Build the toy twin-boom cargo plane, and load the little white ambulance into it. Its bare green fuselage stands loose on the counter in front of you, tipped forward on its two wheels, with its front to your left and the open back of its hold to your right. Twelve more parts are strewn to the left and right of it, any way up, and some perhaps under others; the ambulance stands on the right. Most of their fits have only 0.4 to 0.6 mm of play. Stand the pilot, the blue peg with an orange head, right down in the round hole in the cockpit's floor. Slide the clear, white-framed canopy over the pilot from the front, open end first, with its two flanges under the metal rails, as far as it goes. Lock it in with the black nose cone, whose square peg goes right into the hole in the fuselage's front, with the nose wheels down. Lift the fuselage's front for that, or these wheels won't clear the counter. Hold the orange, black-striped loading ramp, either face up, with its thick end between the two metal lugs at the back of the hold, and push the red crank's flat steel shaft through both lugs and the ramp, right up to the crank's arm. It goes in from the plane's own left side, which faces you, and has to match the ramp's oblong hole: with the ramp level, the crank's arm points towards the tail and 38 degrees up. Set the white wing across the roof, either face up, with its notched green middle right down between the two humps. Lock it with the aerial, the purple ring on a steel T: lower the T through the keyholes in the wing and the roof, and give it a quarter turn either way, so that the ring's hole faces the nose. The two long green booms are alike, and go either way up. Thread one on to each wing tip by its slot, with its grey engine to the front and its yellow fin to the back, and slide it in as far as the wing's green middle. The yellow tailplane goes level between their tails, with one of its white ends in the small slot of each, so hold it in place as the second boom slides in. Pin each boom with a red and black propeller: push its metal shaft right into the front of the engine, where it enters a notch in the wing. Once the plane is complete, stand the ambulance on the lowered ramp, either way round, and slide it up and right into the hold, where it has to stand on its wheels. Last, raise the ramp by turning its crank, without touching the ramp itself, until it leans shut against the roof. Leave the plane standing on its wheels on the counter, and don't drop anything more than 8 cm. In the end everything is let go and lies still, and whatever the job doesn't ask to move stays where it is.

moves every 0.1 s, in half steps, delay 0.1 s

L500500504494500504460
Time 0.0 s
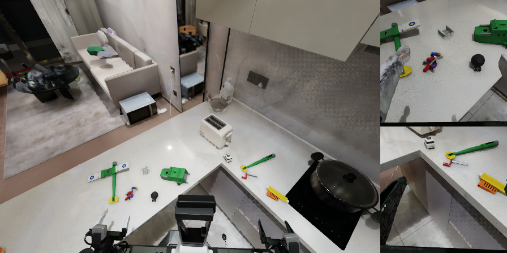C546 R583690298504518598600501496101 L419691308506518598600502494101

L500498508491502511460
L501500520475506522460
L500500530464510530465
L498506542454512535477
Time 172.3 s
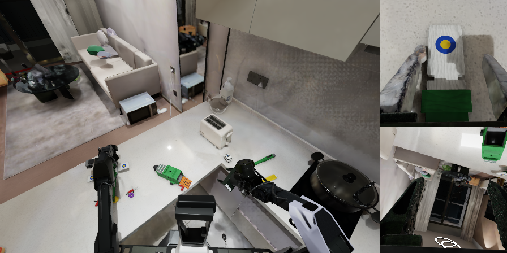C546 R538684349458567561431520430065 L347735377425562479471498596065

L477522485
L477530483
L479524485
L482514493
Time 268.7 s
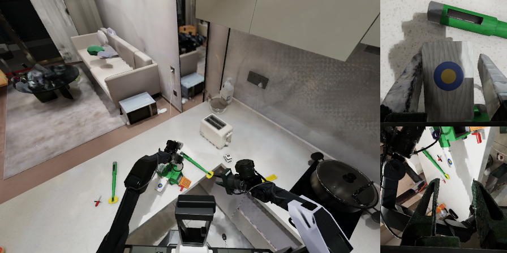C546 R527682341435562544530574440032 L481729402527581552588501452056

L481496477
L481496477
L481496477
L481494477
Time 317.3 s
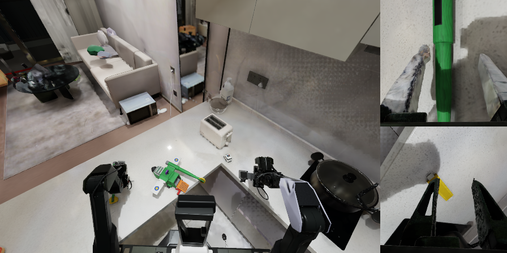C546 R589711359511585552515447584033 L382735376448564556584549522056

L500496502
hold
hold
hold
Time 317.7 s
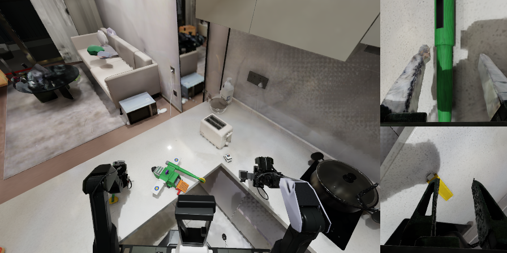C546 R589711359511585552515447584033 L382734376448564557584549522056

L494504504500502502486
L489506511500502504486
L477516517500500504491
L469526520500500504500
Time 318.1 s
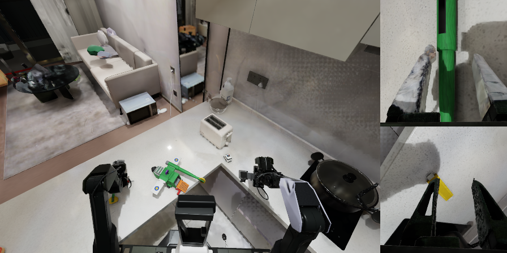C546 R589711359511585552515447584033 L381734378447562558584550523043

L471530518
L475530516
L485522513
L488516509
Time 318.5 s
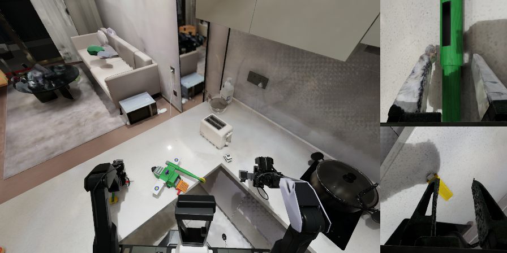C546 R589711359511585552515447584033 L376738382447561558583551523042

L494510502
L498508500
L500506498
L500506498
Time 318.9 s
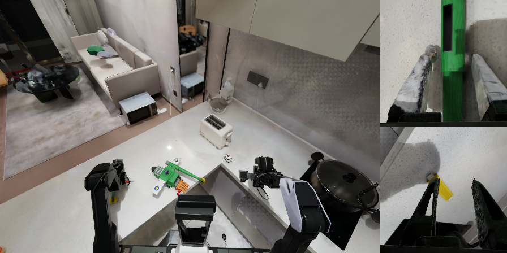C546 R589711359511585552515447584033 L375739383446561559583551523042

L500506498
L500506498
L500506498
L500506498
L500506498
L500504498
L500504498
L500504496
L500504496
hold
L500502498500500500471
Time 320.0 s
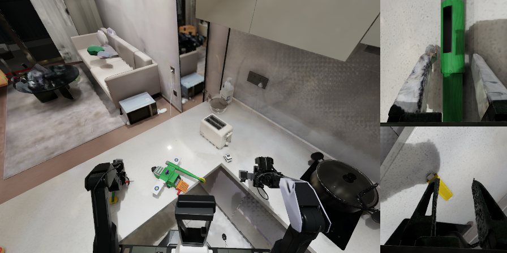C546 R589711359511585552515447584033 L375739383446561559583551523042

L500502498500500500471
L500498500502500502482
L498496502502500502488
L500496502502500500488
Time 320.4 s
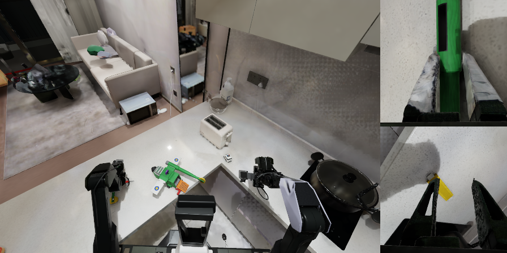C546 R589711359511585552515447584033 L375740383446561559583551523025

L500496502500500500488
L498496502
hold
hold
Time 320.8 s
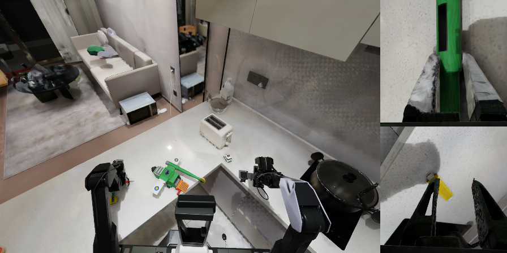C546 R589711359511585552515447584033 L375740383446561558583551522025

hold
L500490500
L502484496500498498490
L517456487506494492490
L531430482513488487490
L558408468523482479490
